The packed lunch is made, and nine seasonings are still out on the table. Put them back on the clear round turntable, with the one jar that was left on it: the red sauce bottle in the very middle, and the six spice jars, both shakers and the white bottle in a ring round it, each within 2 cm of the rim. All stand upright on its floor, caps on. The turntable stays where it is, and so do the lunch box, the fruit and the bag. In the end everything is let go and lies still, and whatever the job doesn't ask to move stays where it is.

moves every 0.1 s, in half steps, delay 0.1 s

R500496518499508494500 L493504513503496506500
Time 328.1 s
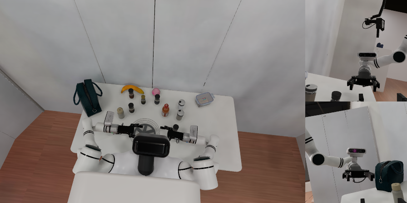C560 R519781356402502522522517596064e575752301 L490774354600504491492480402065e424751316

R500492534499516488500 L487508528503494512500
R498488557500530480500 L475514549504488522500
R498488575497538474500 L469518562507486529500
R497486585495542472500e452516445 L462522575510484535500
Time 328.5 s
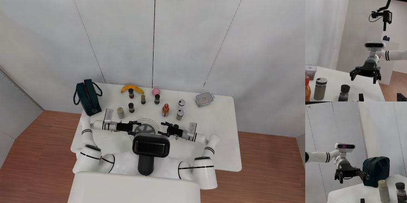C560 R519779365407514535537515592064e569755294 L487776361599515497500481402065e423750316

R497486587493542473500e474508448 L460524579508482537500e467484508
R501488586493544473500 L459522583506482538500e467482514
R506492588491544471500 L457522581506482538500
R506496588487542471500 L457524583504484540500
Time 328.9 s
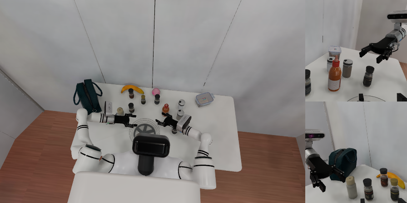C560 R518777383427534559565512575064e562757286 L479780377591540510516487402065e418748318

R506498590487540471500 L459522581502486540500
R502502590485538473500 L459520583500486540500
R502506590483538476500e504484590 L459520583500486538500
R500516589483536476500 L459518581498488538500
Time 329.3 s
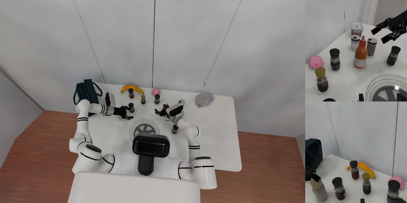C560 R519779400454554571586509549064e562756295 L471785393575563519530493405065e415742326

R502526588481534476500 L458518579496488537500
R495538579478532482500e470452610 L466512572498490532500
R492542573480528484500 L471510562497492526500
R498542555487520487500 L481508546496494521500
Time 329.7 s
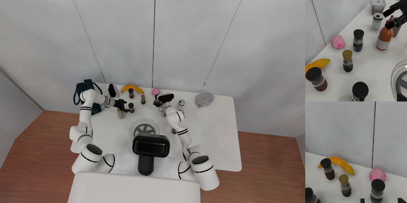C560 R520787417481570569597503524064e558749315 L463790407556580522539498408065e417734337

R492534537491512493500 L486504536498496514500
R494518519496506498500e501478528 L494500519499498508500
R499500510e509490513 L497498506
R502496504
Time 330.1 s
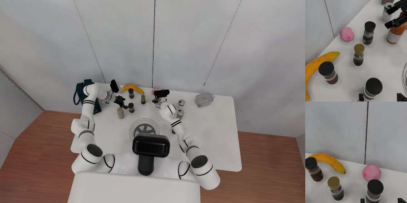C560 R520793423489575566599500516064e554743324 L460791413548585522541500409065e419729343

hold
hold
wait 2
R497514512
R497528525
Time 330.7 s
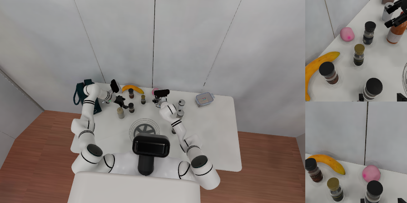C560 R520793424489574566599500516064e554742325 L460790413548585522541500409065e419729343

R494538537
R491542545e496462539
R490538541e494456541
R498528538
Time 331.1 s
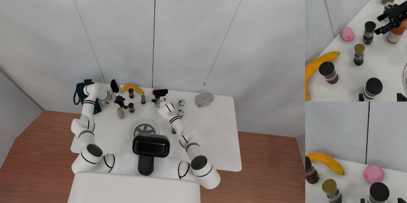C560 R518801429489575565599501515064e553738329 L460790413548585522541500409065e419729343

R497518528
R492512519
R491504509
R492502503
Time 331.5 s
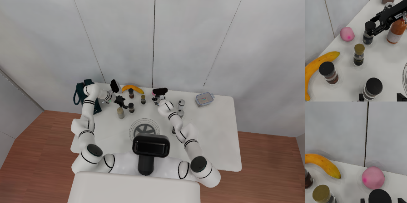C560 R519806435490574566599500515064e549731335 L460790413548585522541500409065e419729343

R494500501500498500460e507488509
R496500500500498500460e511486511
R502494504500500500460
R502492504500500500464
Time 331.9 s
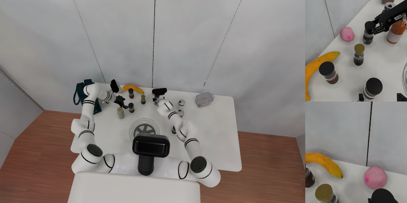C560 R518806435489575566599500516037e549729336 L460790413548585522541500409065e419729343

R498476502500500502464
R500462502500502502464
R504448504
R506440501
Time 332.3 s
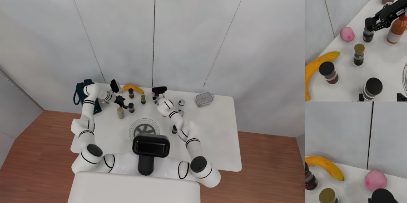C560 R517801435489575566599500517037e552729336 L460790413548585522541500409065e419729343

R504442502e536476514
R504454500e530474515
R504474502
R500490502
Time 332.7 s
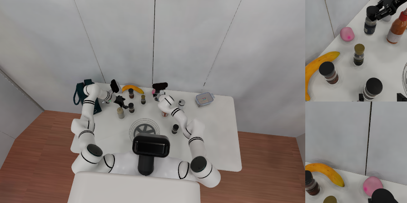C560 R518791435489575566599500516036e557726338 L460790413548585522541500409065e419729343

hold
hold
hold
hold
hold
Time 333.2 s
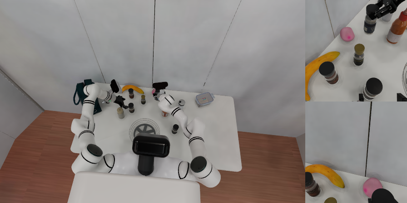C560 R518790436489574566599500516036e557725339 L460790413548585522541500409065e419729343

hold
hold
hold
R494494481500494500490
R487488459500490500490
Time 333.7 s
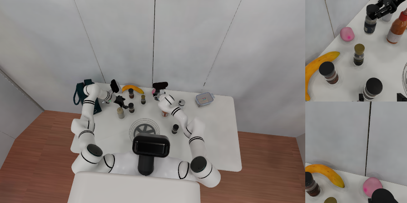C560 R517790435489574566599500517036e559726338 L460790413548585522541500409065e419729343

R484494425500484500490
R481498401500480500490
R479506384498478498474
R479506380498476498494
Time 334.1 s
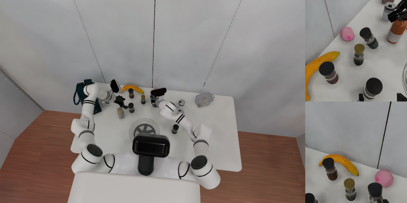C560 R512787422481574565596500528006e567731334 L460790413548585522541500409065e419729343

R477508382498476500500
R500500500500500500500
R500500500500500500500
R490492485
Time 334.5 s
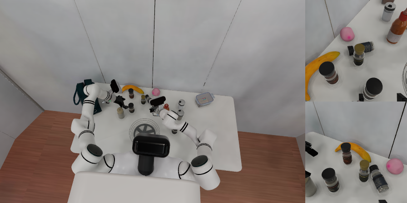C560 R509788407474574562592500539000e574736327 L460790413548585522541500409065e419729343

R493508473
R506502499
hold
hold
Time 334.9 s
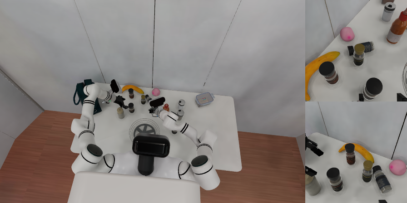C560 R507788404472574561591501541000e574737327 L460790413548585522541500409065e419729343

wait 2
R512492503500502500540 L508516503
R525484505498502498540 L519532508
R547474511496504498540 L529546511
R560466514496506496536 L536550512
R579466520496508496524 L533548510
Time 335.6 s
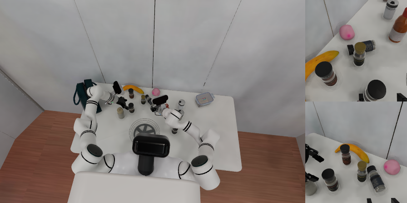C560 R512785405473575560592501540040e577735327 L463796414548585522542500409065e422729344

R585468521494508497513 L529542511
R595478522492510497500 L519528510
R597488522491510495500 L515516508
R599504521494510497500e529492487 L509506507
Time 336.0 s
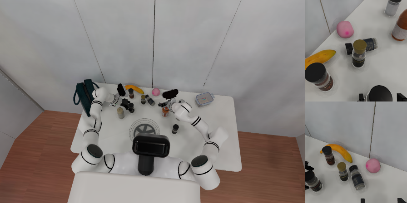C560 R528778409478578558594501535063e585728328 L468805416548585521541500409065e428729346

R599514521494510497500e522498483 L509500505
R592532516490510497500 L504498504502500498460
R587536519492510499500 L504498502502500498460
R580542517494510499500 L502496502500500498460
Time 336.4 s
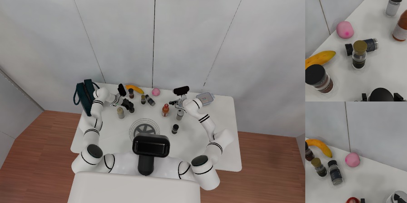C560 R549782413484582555596499529064e590726326 L469806416548585522541500409046e429728346

R576546516494508499500 L502494502500500500463
R560544514494506501500 L500478502500500500463
R550538513496506500500 L500464500500500500463
R533530508 L496450500
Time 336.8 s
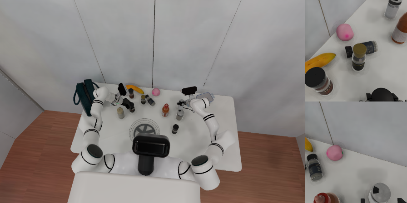C560 R563791416488585552597499524063e592726325 L470803417548585522541500409038e428728346

R523524506498504500500 L496440500
R508512503 L494444503
L494452503
R496498502 L498472502
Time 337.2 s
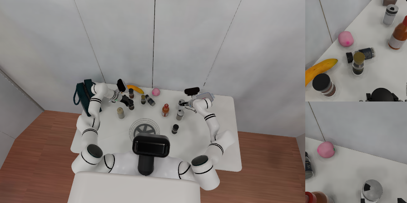C560 R568795417489585551598499522063e591726325 L469793416548585521542499409038e426727347

L502486502
hold
hold
hold
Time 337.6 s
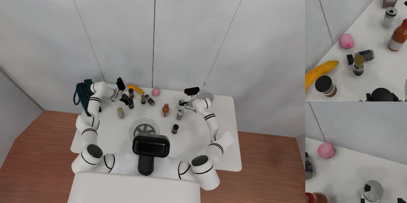C560 R567794418489585551598499522064e591726325 L469790417548585522541500409038e425727346

hold
L502492480502502500490
L506486461
L506494423498506500490
L509500398498508500490
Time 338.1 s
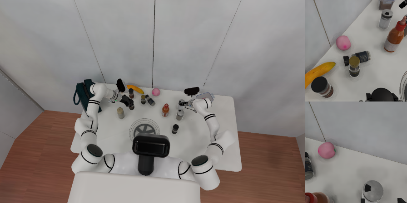C560 R567794418489585551598499522064e591726325 L470788413549584523541501409038e423730344

L511504378498510500490
L512506372498510500490
L511510378498508500490
L512512386498508500490
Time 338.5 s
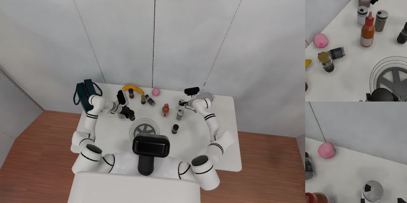C560 R567794418489585551598499522064e591726325 L473787388550585519534501406038e418742329

L509520400498506500490
L509526413500504498490
L505538439500502498490
L504548459
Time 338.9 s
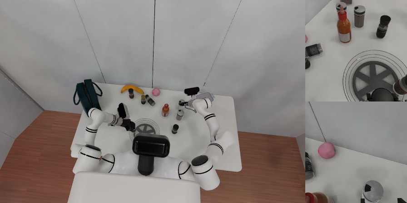C560 R567794418489585551598499522064e591726325 L475791369551585516529501404038e418749315

L502546482
L501542494e490500479
L500530502e481494492
L496520500
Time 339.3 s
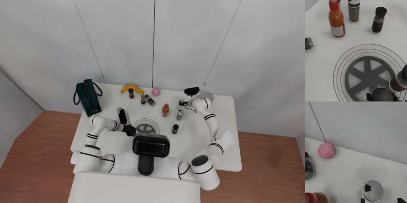C560 R567794418489585551598499522064e591726325 L476800365551584516529500404038e418752307

L498510500
L500504500
hold
hold
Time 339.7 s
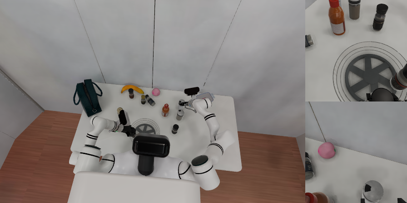C560 R567794418489585551598499522064e591726325 L475802365551584516530500405038e417751306

R497516508 L500500502500502500516
R494532519 L500500502500502500515
R489548527 L500490500500502500514
R486556534 L498482500
R485552530 L500466500
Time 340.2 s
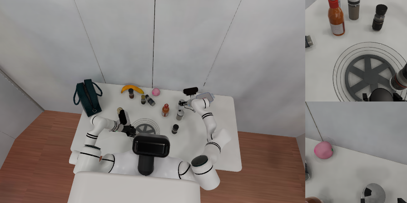C560 R567800421489585552598499522064e587727327 L476801365551584516529500404051e417751307

R485542526 L500454500e481484526
R490528519 L502448522502492498500e485484532
R489520513 L503448544504484496500
R495510507 L513470579507472489512
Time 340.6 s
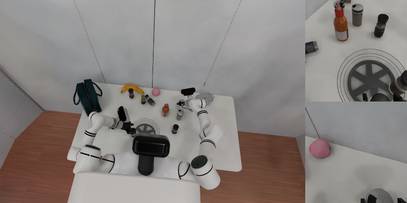C560 R565810427489585551598499522064e578727333 L476791368552584518534500406052e415749312

R496504502 L517492605508462485512
R498500502500500502460 L519508621510454483508
R500500500500500502460 L522512624512454481500
R500496500500500500460 L524516624514454482500
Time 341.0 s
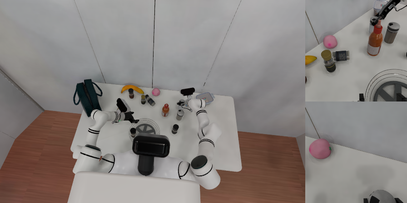C560 R565811427489585551598500522053e576727334 L478790387552578535555501417063e420750314

R500494500500500500460 L524514624514452484500e543510507
R504468500500500500460 L524512612515458486500e538504514
R506444499500500500460 L517510603517464490500
R508412503 L514508577511472493500
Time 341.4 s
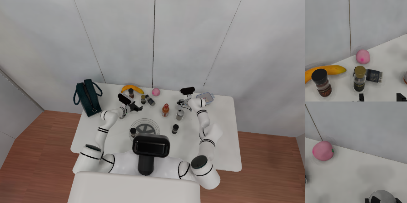C560 R563806427488585551597501522049e578726333 L482793414543566562582500443063e430753315

R510396501 L518504552508482495500
R510402503 L509500527504492498500e494494515
R510418503 L505500508e471492513
R506456501 L494500503
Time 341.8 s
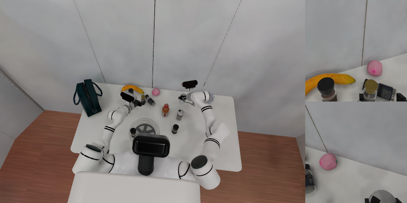C560 R564790427488585551597500523049e585721333 L485794423538562569588499453063e436753317

R504482504 L496502502
hold
hold
hold
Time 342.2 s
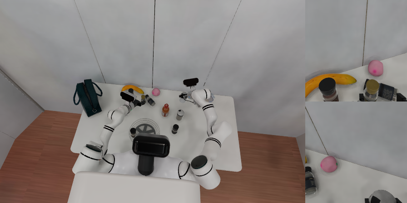C560 R564785427488585551597500523049e586718334 L484794423538562569588500452063e434752318

hold
R493480491500496500490
R484464480500492500490
R463460454502480500490
R446468429500468500490
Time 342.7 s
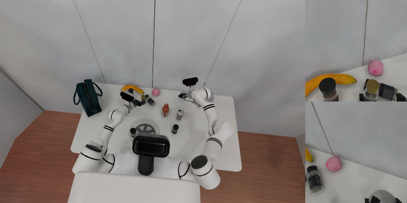C560 R561780424485585551596500528049e588718332 L484794424538562569588500452063e434752318

R432480409498462500490
R429486403500460500490
R425496400500458500490
R425500400498456498490
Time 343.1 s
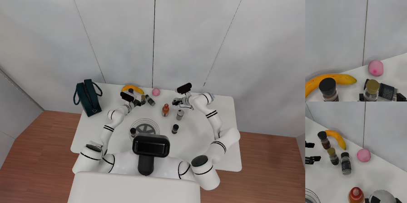C560 R546775407472584546585500553049e595720326 L484794424538562569588500452063e434752318

R423502400498456498490
R421502400500458500490e498528482
R422510398498458500490e492532485
R418512398498456502490
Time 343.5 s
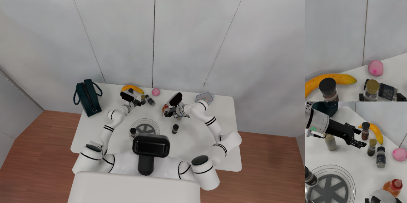C560 R532775389462585536567499574049e597723323 L484794424538562569588500452063e434752318

R419524400498456502490
R419534402498458500490
R428548415498464500490
R436558429500468502490
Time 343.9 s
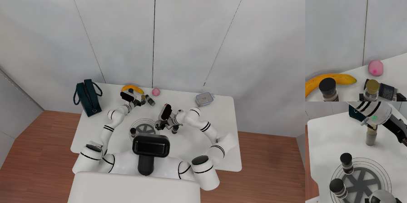C560 R515781367452585520538500592048e593729320 L484794424538562569588500452063e434752318

R454570447500478502490e475550471
R466574462500486502490e474550465
R480570480498494502490
R487564487
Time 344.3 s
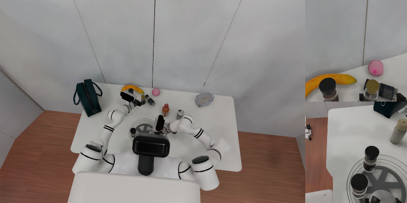C560 R507795357449585513524499597048e589737316 L484794424538562569588500452063e434752318

R494550497
R496544496
R496528500
R498520496
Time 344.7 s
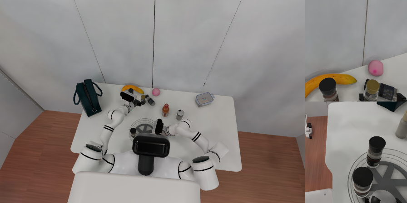C560 R506804356449585512524500597048e587741312 L484794424538562569588500452063e434752318

R496508498
R498504498
hold
hold
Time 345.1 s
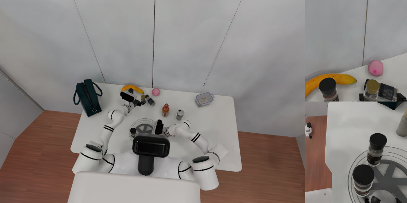C560 R506806356449585512524500597048e587742311 L484794424538562569588500452063e434752318

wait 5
R498500500500498500517 L505512511500500500490
R500500500500498500517 L513524525500500502490
R500490500500500500515 L520532538502500502493
R500482500 L527532545e503476550
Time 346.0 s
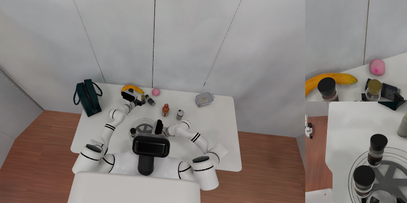C560 R505806356448585512523500597062e587742312 L485798427537562569588500453055e435751321

R502466502 L527530541e500472552
R504454502 L519522542
R511448511502506498500 L515516531
R522450520500512496500 L514508519
